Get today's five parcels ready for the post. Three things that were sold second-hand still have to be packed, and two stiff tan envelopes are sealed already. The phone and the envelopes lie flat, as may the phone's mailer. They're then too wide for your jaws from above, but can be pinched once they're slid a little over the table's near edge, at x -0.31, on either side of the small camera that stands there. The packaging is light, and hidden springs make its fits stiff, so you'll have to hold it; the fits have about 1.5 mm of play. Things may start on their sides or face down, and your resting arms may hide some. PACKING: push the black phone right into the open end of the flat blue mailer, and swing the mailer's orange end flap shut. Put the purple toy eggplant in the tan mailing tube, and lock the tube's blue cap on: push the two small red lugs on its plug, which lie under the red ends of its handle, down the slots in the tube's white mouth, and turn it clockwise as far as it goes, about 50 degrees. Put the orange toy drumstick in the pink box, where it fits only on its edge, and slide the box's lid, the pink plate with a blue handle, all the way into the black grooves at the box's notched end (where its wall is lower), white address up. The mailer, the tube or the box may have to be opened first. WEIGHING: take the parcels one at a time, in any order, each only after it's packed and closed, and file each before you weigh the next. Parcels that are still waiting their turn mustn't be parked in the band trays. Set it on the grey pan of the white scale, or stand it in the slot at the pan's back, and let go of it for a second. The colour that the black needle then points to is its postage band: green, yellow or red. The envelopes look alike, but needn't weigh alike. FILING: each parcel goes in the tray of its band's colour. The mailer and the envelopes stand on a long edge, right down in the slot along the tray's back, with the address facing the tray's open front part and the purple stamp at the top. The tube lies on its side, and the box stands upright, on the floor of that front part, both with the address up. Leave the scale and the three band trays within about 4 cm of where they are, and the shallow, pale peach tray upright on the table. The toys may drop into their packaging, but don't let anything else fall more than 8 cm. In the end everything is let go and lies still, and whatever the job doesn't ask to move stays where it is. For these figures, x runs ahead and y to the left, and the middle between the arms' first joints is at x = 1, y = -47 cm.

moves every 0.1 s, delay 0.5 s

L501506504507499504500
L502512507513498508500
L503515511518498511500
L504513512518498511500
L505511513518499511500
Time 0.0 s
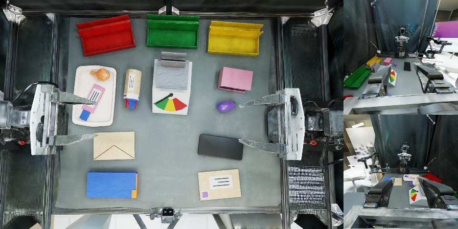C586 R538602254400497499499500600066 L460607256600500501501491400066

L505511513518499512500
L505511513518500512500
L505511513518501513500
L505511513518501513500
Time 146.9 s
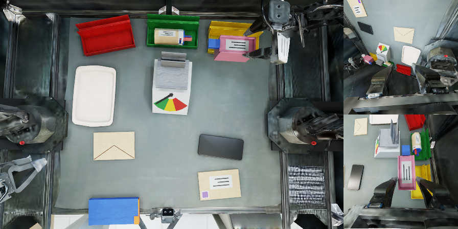C586 R557638314439579504505499600053 L424613233543585529411546495057

R513506523 L505491495506497482495
R505500513 L507491492506497479495
R499495508 L509494487507497477495
R497493506 L510496484507497476500
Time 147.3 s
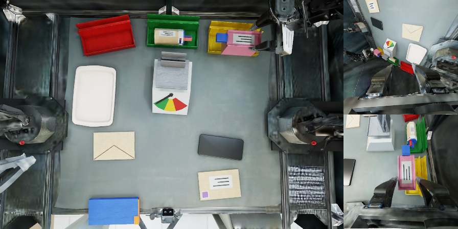C586 R566646323440580503505500600053 L423607234556576532421561494057

R498494506 L512500481507497475500
R498494506 L513503478507497475500
R498495504 L515507474507498475500
R499497502 L516511471507498476500
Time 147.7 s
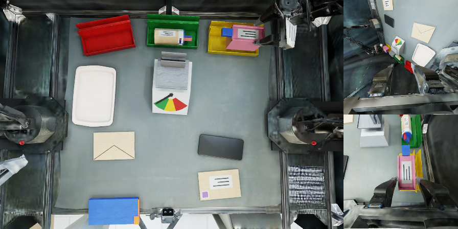C586 R570650328439580503507501600053 L425603234570562535436576492052

R499498501 L517515468507498476495
L519519467507497477495
L515515477506498484500
L515518479506498488500
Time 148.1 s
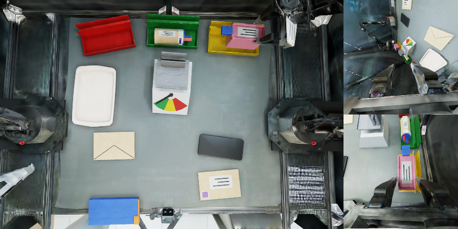C586 R570649330439579504507500600053 L428602228582540541460591493050

L516522475505499489500
L518525470504498489500
L513518478503499492500
L513519478503499495500
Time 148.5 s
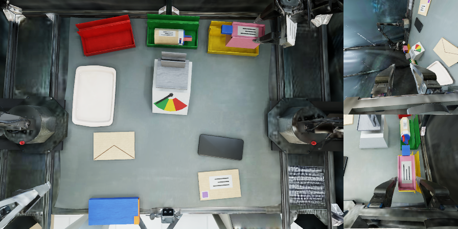C586 R570649330439579504507500600053 L434606218589516544485599495046

L514523476502499497500
L517528471502499497500
L513521480502499498500
L513522481
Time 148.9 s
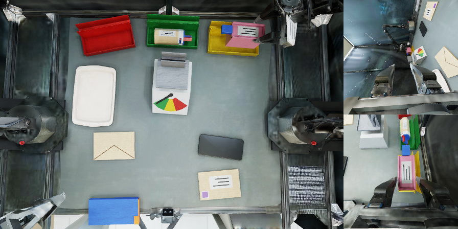C586 R570648330439579505507500600053 L438613209589504545497600497046

L514526477
L517531474
L513523482
L513523482
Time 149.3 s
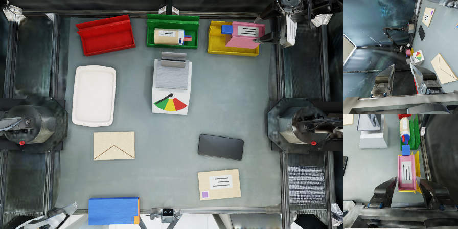C586 R570648330439579505507500600053 L442620201589501546499600498046

L514526479
L516531475
L512524483
L513524484
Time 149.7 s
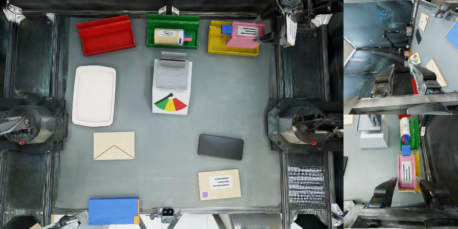C586 R570648330439579505507500600053 L446627192589501546499600499046

L514528481
L516532477
L513524485
L512524485
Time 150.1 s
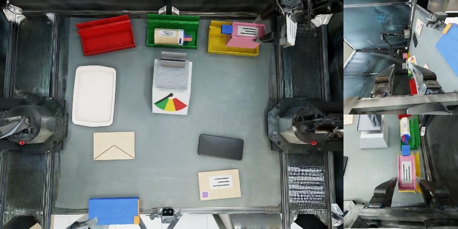C586 R570648330439579505507500600053 L450635184589501546499600499046

L513529482
L514531480
L512525485
L511521488
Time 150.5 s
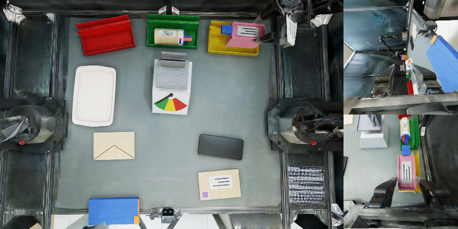C586 R570648330439579505507500600053 L453644177589501546499600499046

L511520490
L510519491
L509516493
L508513495
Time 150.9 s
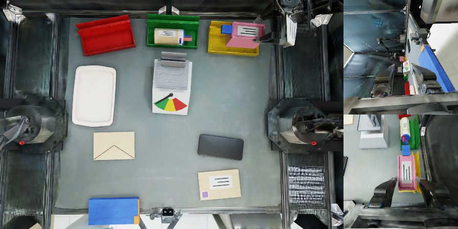C586 R570648330439579505507500600053 L456652169589501546500600499046

L508511497
L508510498
L507509499
L507509499
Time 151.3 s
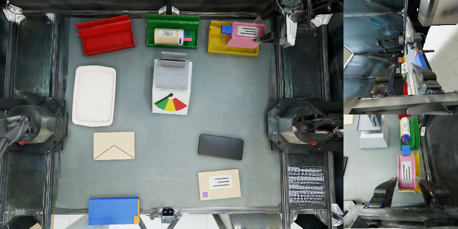C586 R570648330439579505507500600053 L459658165589501546500600499046

L507510499
L507507500
L505505502
L504503503
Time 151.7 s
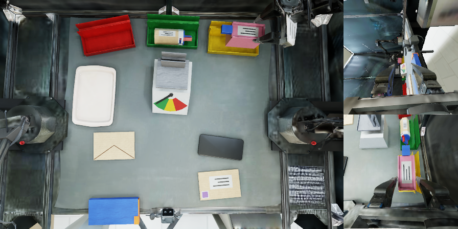C586 R570648330439579505507500600053 L460661162589501546500600499046

L504503504
L504503504
L505503504
L504502503
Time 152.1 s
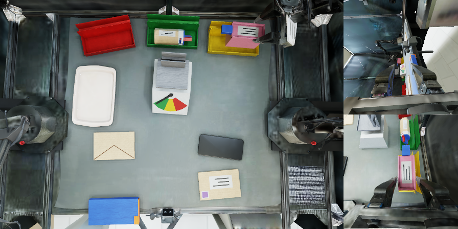C586 R570648330439579505507500600053 L460663161589501546500600499046

L502502503
hold
hold
hold
R501511500499499499490 L499509499
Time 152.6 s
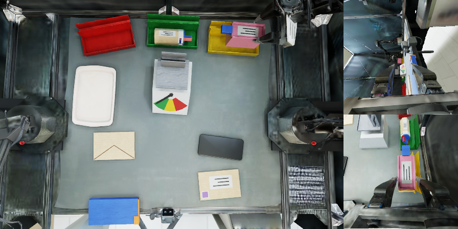C586 R570648330439579505507500600053 L461663161589500546500600499046

R502522500 L497519498
R501527499498500499490 L498525498
R501529497497501499490 L498527499
R501527496497501499490 L499520508
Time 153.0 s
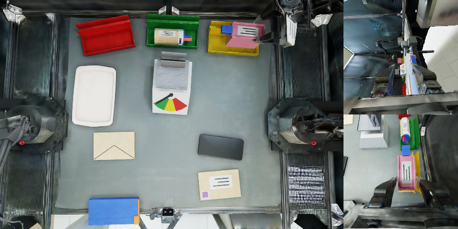C586 R570648330439579505507500600053 L462664161589500546500600500046

R500525496 L499512516
R501521496 L499507523
R500519496 L500501526
R501513496 L501495516
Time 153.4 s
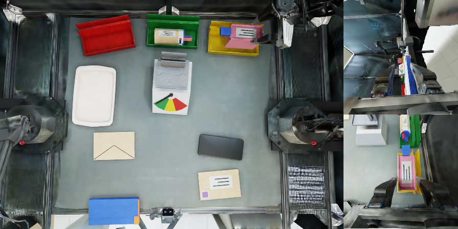C586 R570654331439579505506499600053 L462670162589499546501600500046

R501509495 L501492507
R502508494 L500492502
R501508494 L500493501
R501508494497499500514 L500493500499500501460
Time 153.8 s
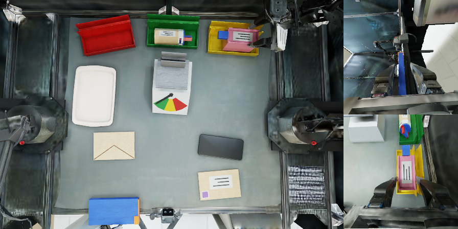C586 R570660331440580505506499600053 L461676167589498546501600501046

R502508495497500500508 L500493500499500500460
R502507495 L500495500499500500469
R502503499 L500499500500500501485
L499499500500500501484
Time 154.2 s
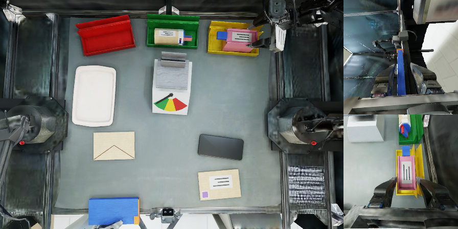C586 R570661331439579505507499600053 L461676170589499546501600501046

L500499500500500500484
hold
R505481500 L500488501
R509462498 L500476501
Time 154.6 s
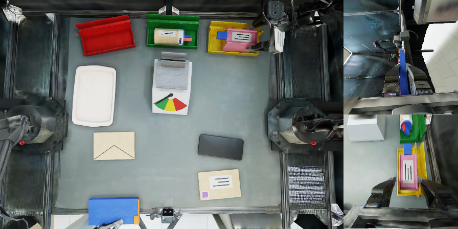C586 R570662330439579503506501600061 L461675170589499546501600500017

R506459491504495498500 L500466507
R501468483507491496500 L500462513
R497478481507490495500 L500466515
R493488473506488494500 L506470520496499499490
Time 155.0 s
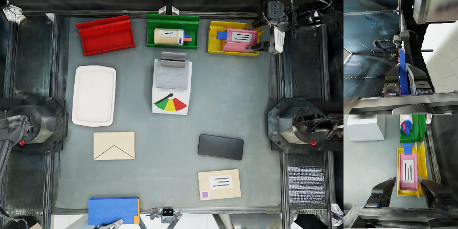C586 R570662330439580502506502600061 L461674170589500546500600500017

R491494467507486494500 L511472525492499499490
R492496471506488495500 L512478522491499498490
R491498469507487494500 L516483522488498497490
R491499466508486493500 L519487523485498497490
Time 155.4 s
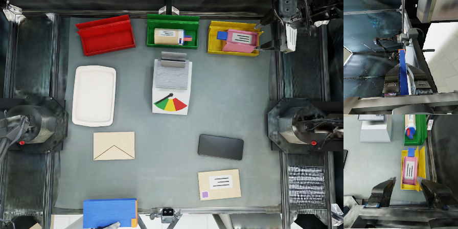C586 R572652326441581501501499600061 L461664173589500546500600500017

R492499472506488494500 L516492518488498498490
R492500471506488494500 L517493520487498498490
R492501467507487494500 L519494522484498497490
R492501473506489495500 L516494517487498498490
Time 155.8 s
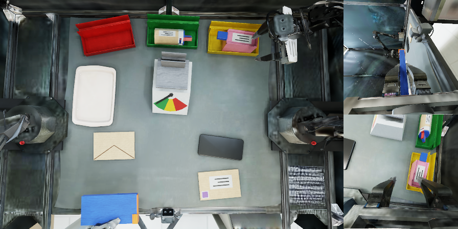C586 R570650315447585498485493599061 L464654181588502547502600491017

R491502471506488495500 L518495519487498498490
R492503468507487493500 L519496521485498497490
R492502472507488495500 L516496517488499497490
R492503471507487495500 L517497519487498497490
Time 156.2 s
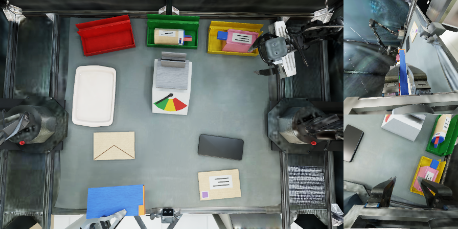C586 R567650304454589497469487594061 L470651189587508549506596474017

R492504469507487494500 L519498521485498497490
R492504473506488494500 L516498517488498498490
R491505472507487494500 L518498520487498498490
R491505470508487494500 L519499520485498498490
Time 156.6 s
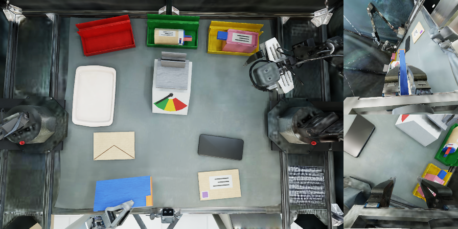C586 R564650292460592497454483587061 L476648196586514550510590457017

R491504473506487495500 L516500516488499498490
R491505472506486495505 L518501519488498498490
R491507470507487494505 L519502520485498497490
R491506473506488495500 L516502517488499498490
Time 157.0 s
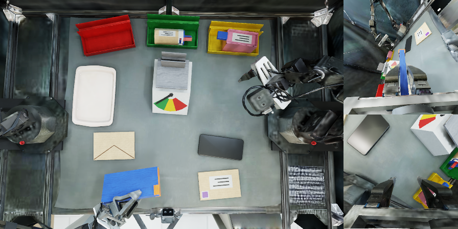C586 R562652282467594499441480578061 L481647203585520549515580442017

R490507472507487495500 L518503519488499498490
R489508470508487494500 L519504520486499498490
R489506473507487496500 L516504517488499498490
R487505471507486496500 L517506520488498499490
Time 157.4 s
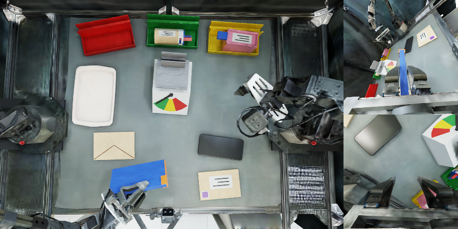C586 R560653272474596501429480567064 L487646210584525548519568429017

R486506470507486495500 L519506519486498498490
R486505472506487496500 L517506516488498498490
R487505471506487496500 L518508519488498499490
R485507469507487496500 L519508519486499498490
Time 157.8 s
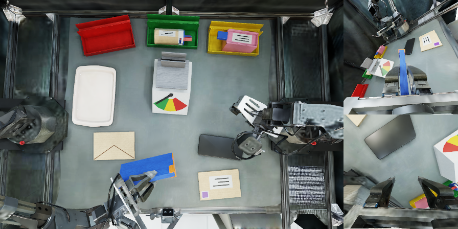C586 R558657260481598505418481554065 L493646217584531545524554419017

R486506471506488497500 L517507517488499499490
R486507469506487496500 L518508519488499499490
R485508467506486495500 L519510519486499498490
R487507470505487497500 L517509517488499498490
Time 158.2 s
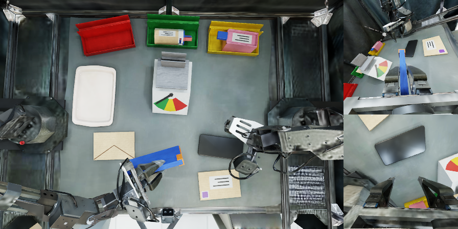C586 R556660250487599509409484539065 L499647225584535542529538412017

R488508469505487497500 L517510520489499499490
R487508469506488497500 L517511517488499499490
R488509469506488496500 L516511517489499499490
R490504479503492499500 L511509510494500500490
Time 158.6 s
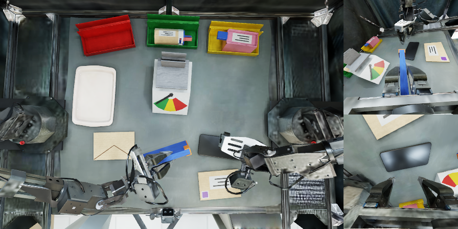C586 R553663240492599515403489524065 L505648231584540537532520407017

R491503483502494499500 L507507503
R490503484502494499500 L504506498
R491503483503493499500 L503506497
R491502484502493500500 L503506498
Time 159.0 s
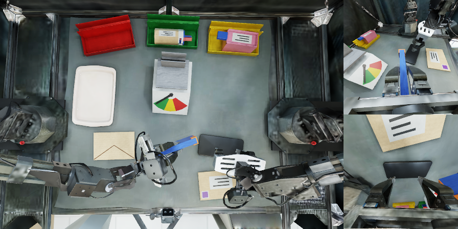C586 R550667230496598521400494508065 L511650238584542533535503406017

R492501487501494500500 L503506498
R493500489501495501500 L503505498
R493500489501496501500 L502504499
R493500488501495501500 L501504499
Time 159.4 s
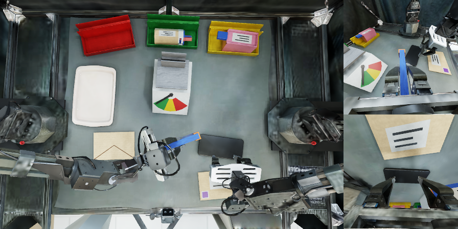C586 R549669225498597524400498501065 L512651241585543531535499406017

R493500488501496500500 L501502499
R494499491501497501500
R495498494
R495497496
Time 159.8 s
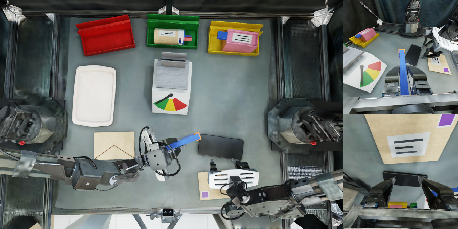C586 R548671221499596526400500496065 L512651240585543531535500406017

R494496496
R494497496
R496497497
R498499498
